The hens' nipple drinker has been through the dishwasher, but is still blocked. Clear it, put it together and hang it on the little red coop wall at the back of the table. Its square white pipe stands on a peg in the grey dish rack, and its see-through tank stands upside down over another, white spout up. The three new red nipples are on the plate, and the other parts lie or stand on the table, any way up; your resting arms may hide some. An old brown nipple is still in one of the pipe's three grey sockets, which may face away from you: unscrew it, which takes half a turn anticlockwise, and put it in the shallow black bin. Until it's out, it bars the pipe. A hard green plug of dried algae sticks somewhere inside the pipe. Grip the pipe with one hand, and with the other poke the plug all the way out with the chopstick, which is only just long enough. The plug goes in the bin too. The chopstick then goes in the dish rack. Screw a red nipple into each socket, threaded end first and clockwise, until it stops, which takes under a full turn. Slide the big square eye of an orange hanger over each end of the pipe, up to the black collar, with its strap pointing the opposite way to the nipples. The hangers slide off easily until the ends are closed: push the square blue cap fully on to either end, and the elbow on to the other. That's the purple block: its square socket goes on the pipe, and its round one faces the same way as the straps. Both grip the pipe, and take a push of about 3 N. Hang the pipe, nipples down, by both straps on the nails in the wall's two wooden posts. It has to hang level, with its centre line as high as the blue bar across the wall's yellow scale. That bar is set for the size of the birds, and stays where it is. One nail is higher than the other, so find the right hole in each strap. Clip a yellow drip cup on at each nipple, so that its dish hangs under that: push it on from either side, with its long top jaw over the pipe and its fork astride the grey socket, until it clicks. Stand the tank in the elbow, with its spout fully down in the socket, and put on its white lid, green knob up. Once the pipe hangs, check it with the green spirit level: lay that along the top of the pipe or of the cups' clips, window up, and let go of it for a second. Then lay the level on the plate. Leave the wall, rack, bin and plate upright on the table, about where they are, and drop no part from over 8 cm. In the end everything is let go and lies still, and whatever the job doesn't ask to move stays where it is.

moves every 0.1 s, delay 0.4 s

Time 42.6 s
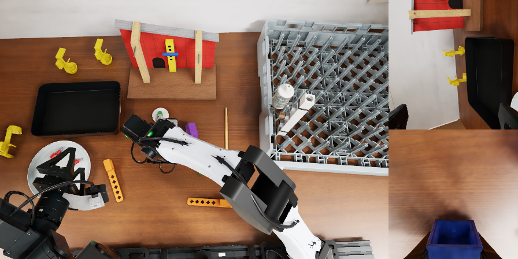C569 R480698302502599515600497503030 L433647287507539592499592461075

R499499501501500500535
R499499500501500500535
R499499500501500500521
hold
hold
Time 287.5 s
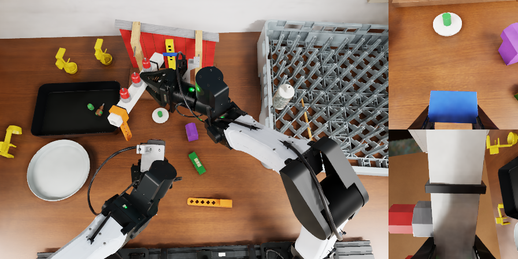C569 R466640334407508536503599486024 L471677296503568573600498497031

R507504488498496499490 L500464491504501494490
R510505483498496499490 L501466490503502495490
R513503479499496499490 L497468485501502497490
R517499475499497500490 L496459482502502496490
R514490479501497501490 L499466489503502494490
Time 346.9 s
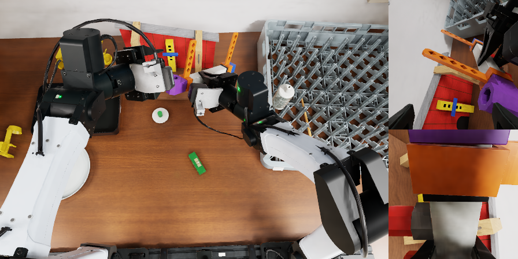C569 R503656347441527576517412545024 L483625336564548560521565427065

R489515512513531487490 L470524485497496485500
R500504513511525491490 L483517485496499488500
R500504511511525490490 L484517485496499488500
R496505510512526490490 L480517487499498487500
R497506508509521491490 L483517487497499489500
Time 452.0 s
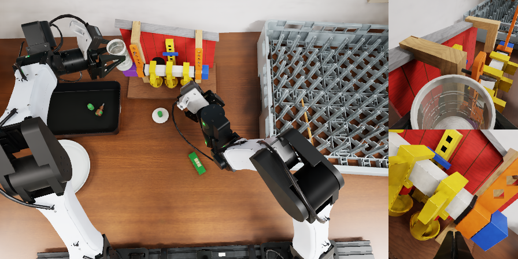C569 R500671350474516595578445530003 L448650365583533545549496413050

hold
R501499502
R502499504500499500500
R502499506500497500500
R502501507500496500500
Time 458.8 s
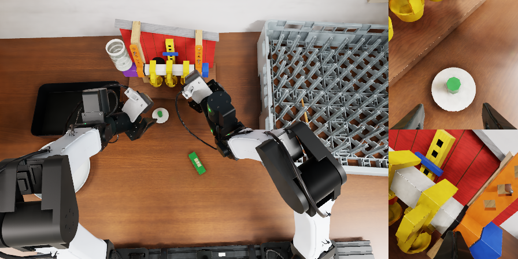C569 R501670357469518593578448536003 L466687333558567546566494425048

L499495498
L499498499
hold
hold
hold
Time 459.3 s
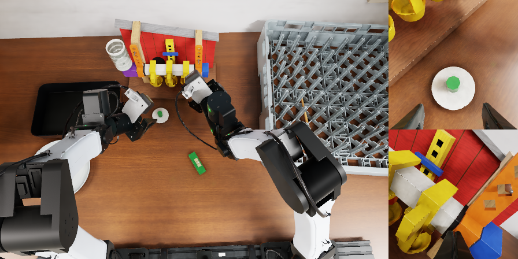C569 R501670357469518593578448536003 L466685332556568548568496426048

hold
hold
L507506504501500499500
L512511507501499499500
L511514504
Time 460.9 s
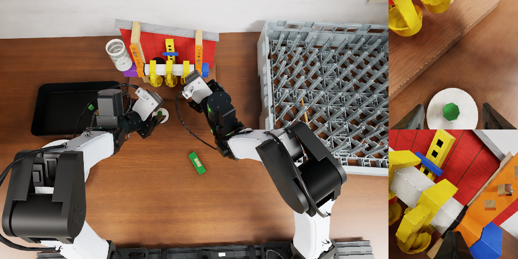C569 R501670357469518593578448536003 L472689337555565552570498428048

L500508507
L500506507
L500506507
L500506507
L499505505
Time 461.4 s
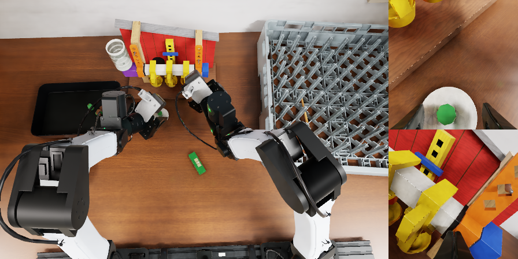C569 R501670357469518593578448536003 L473692337555566551570497429048

L500503503
L500501502
hold
hold
hold
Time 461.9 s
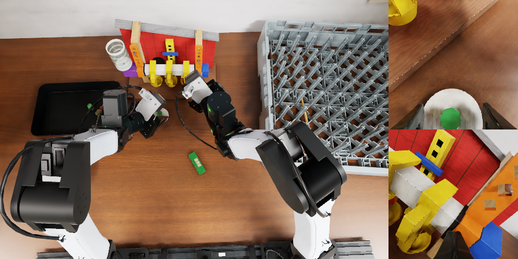C569 R501670357469518593578448536003 L473694338555566551570496429048

hold
L500500500500500500460
L500500500500500500460
L500500500500500500479
L500500500500501500491
L500500500500501500492
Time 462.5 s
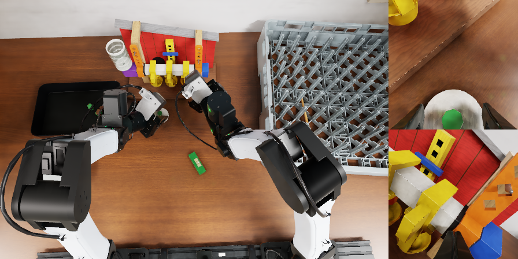C569 R501670357469518593578448536003 L473694339555566551570496429027

L500500500500500500492
L497486499499499500490
L494473499499497500490
L489453500501493499490
L486434505504490499490
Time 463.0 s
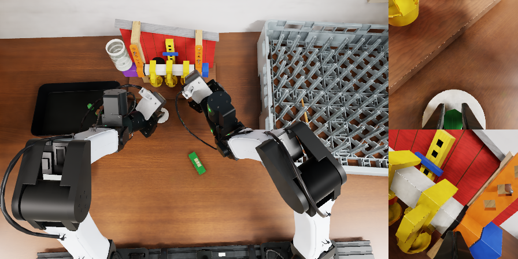C569 R501670357469518593578448536003 L473694339555566551570497429015

L482421508505486499490
L477418509505482499490
L472421508504479499490
L470424507503477498490
L469426507503477498490
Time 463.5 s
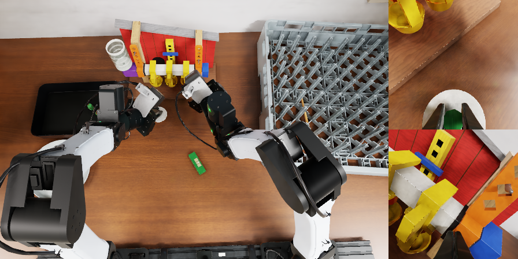C569 R501670357469518593578448536003 L471681337552569551574493433015

L469427508503476498490
L470433515503476499490
L471440520503475499490
L471453527502474499490
L471468532501474498490
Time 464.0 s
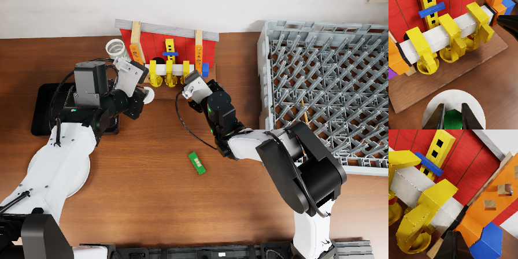C569 R501670357469518593578448536003 L463654339540568561588492453015

L475485529498478498490
L476492528497479498490
L477488529498479499490
L478485528500480499490
L479489525500481500490
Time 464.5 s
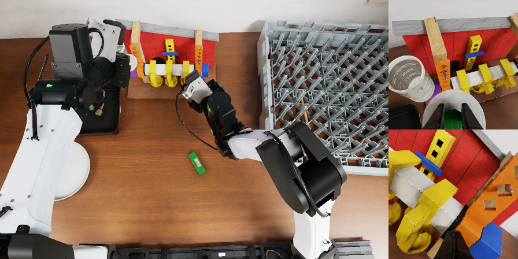C569 R501670357469518593578448536003 L454635350522565572597491478015

L482495520499484500490
L485498516499487500490
L489504510499490500490
L492507506500493500490
L494508503500495500490
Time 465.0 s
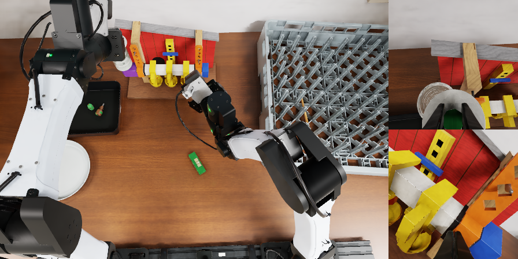C569 R501670357469518593578448536003 L447632361508566574599489500015

L495509502500496501490
L496513500499497501490
L497518499498497501490
L497522497497498501490
L497520496497498501490
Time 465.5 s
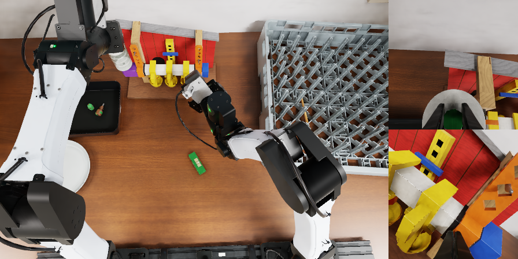C569 R501670357469518593578448536003 L445632365503565576599488507015

L498516496497498501490
L498511496497498501490
L498509496498498501490
L498509496
L498509496498499501490
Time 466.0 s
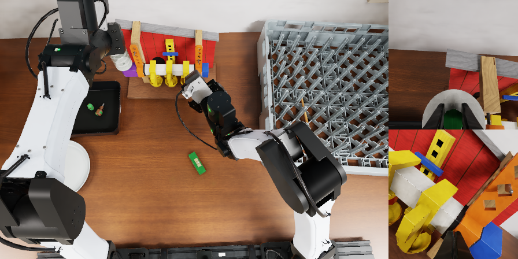C569 R501670357469518593578448536003 L444635365502565576599488508015

L498506497
L498501498
hold
hold
L499498499
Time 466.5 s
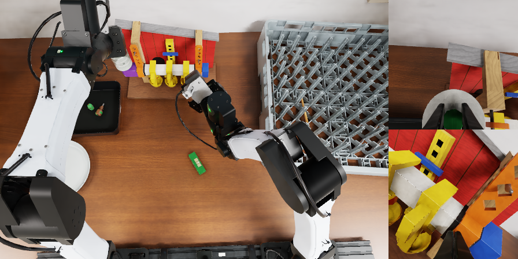C569 R501670357469518593578448536003 L444638365501567575599488509015

L499498499
L499497499
L499497500
L500496500
L500496500
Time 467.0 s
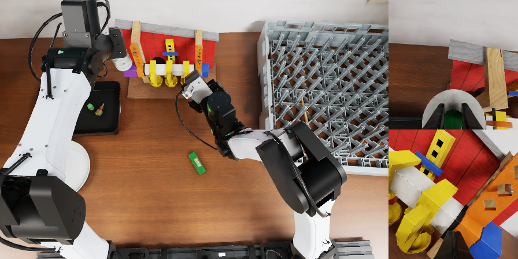C569 R501670357469518593578448536003 L444638364501567574599489510015

L500496500
L500496500
L500496500
L500496500
L500496500
L500496500
L500496500
L500496500
L500496500
L500496500
L500499501500500500490
L500503501
L500504502499500500490
L500507502
L501510502497500500490
L501510502
L500510502
L500510502
L500510502
L500510502
L500510502
L500509503
L500509503
L500508503
L500507502
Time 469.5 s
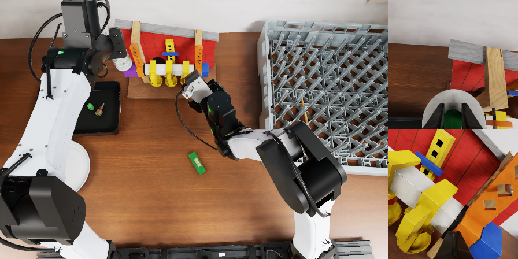C569 R501670357469518593578448536003 L444638364501567574599489510015

L500504501
hold
hold
hold
L500500500
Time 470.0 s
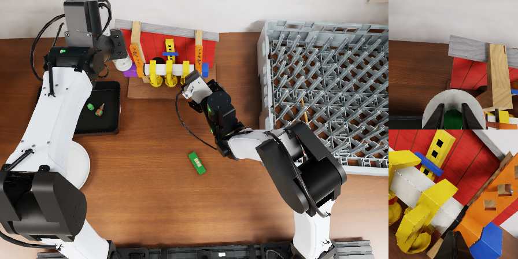C569 R501670357469518593578448536003 L444641365500569573599489510015

L500502500
L500502500
L500503500
L500503500500500500522
L500503500500500500522
L500503500500500500515
L500503500
L500503500
L500504499
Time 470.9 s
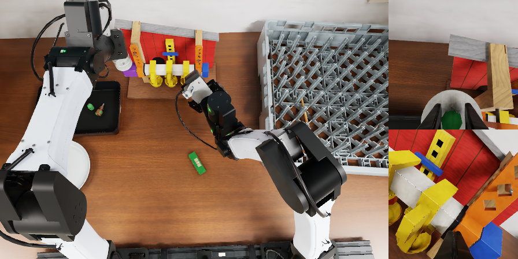C569 R501670357469518593578448536003 L444641365500569573599489510035

L500504499
L500504499
R499500498 L500502496
R498499496 L500499494
R498499489 L500490487
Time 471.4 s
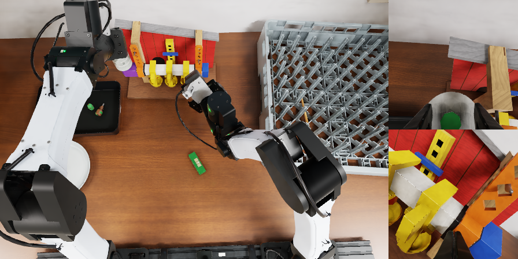C569 R501670357469518593578448536003 L444640365500568573599489510035

R498498482 L500479481
R499494475500499501500 L502472472500501500500
R498483470 L505461467503503500500
R499470471503499505500 L512470462505507500540
R501463475504499508500 L520484460505512500540
R502469484503499508500 L519494470503511501538
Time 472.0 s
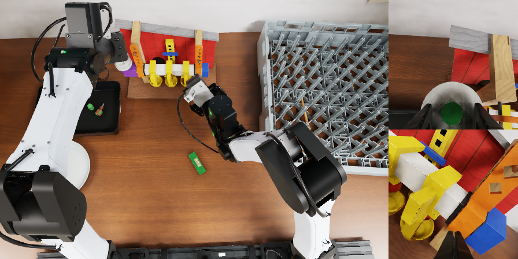C569 R503675353470521593577448537003 L444642362500572570599490510035

R503472487502499508500 L522503474502514501520
R504473489502498508500 L524508474503516501510
R506470488502497509500 L527513468502518501500
R501474490502497508500 L522503475503515500500
R504474492501497508500 L523503476504516500500
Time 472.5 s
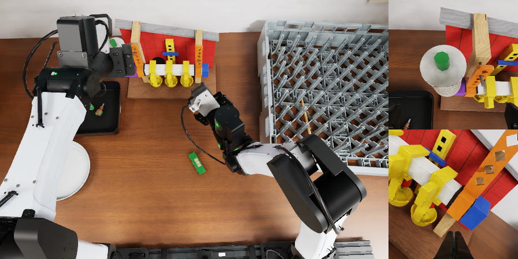C569 R506668345468519593578450537003 L448639350505570571599490502094

R506475491500496508500 L524506474504517500500
R508472490500496509500 L528513468503519501500
R504475491501496508500 L523506476503515500500
R503477490501496508500 L523506476504516500500
R505479489500496508500 L524507474504517500500
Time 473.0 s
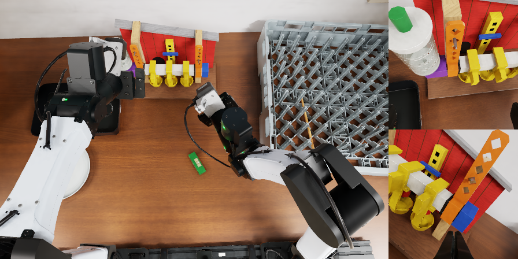C569 R508662343465516592581455538003 L455647341517570570599491486094

R508475489500496509500 L528514468503519500500
R505477491501497508500 L523507476503515500500
R504478491500496508500 L523507476504516500500
R505480490499496507500 L524508474505517500500
R507477489500496508500 L527514468504519500500
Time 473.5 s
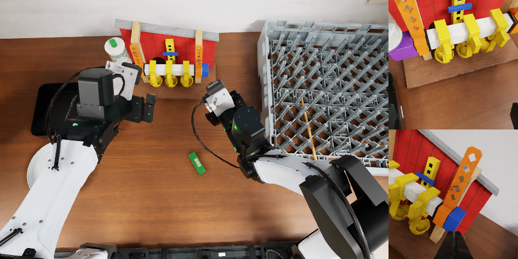C569 R512655340462513592583461540003 L464656331528570566595491469094

R504478490501496507500 L522508476503515500500
R502483491500496506500 L522508476503515500500
R502487491500497505500 L524509475504516499500
R503485491500497506500 L527515469504519499500
R502487492500497505500 L521510476503515499500
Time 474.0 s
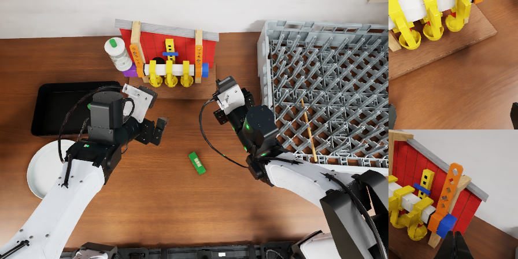C569 R515648339459509591585467541003 L471665322538570560588492453094

R501489494500498504500 L521510475503516500500
R499492494500498503500 L523510474504516499500
R499493494500498502500 L526516469503519499500
R499493494 L521511476502515499500
R499493494 L521510476503515499500
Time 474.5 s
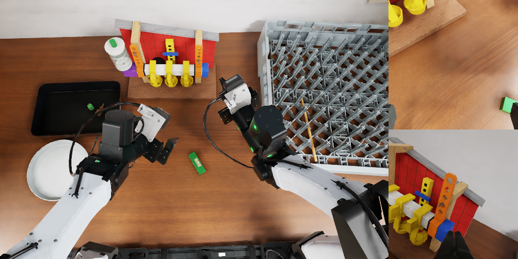C569 R517646338457507590585470543003 L479673314547569555579493440094

R499493495 L521511477503515499500
R499493495 L521516474501515500500
R499493496 L518515477501514500500
R499497497 L513510483500510499500
L511508485500509499500
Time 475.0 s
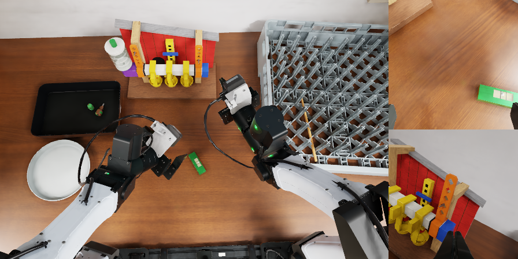C569 R517646337457508590585471543003 L487679305556568548568495427094

L511506486501509499500
L511507486500509499500
L510507487500508499500
L509505488500507499500
L509505488500507499500
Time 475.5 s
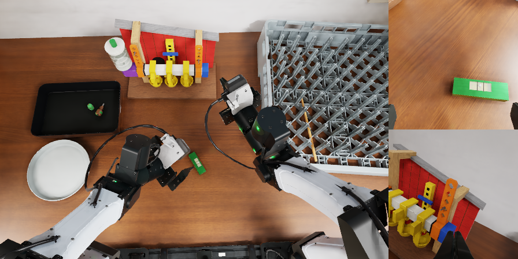C569 R517644336456507590585472544003 L491684299560568542560497420094

L509505489500507499500
L508504489500507499500
L506503491500506499500
L505500493500505499500
L505500494500504499500
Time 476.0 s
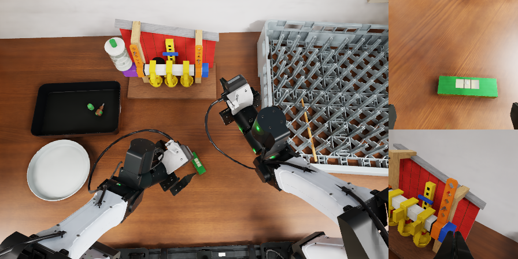C569 R517644336456507590585472544003 L494687297562568539556497417094

L505499494500504499500
L504499494500503499500
L504499495500503499500
L503499496
L502498497
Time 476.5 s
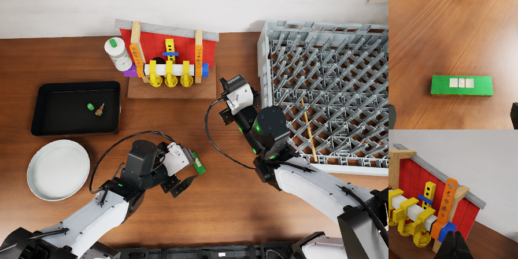C569 R517644336456507590585472544003 L494688296563568538554497416094

L501499498
hold
hold
hold
hold
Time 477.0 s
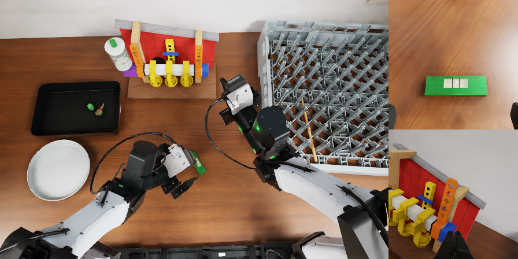C569 R517644336456507590585472544003 L495688294564568536552496415094

hold
hold
L500498501
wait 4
L507506503
L513513506
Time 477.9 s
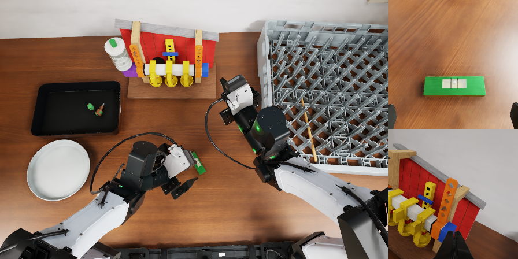C569 R517644336456507590585472544003 L495688294565567536552496414094

L510516504
L506519505496498502500
L506515509498498501500
L507516509498498501500
L508512510
L506507510
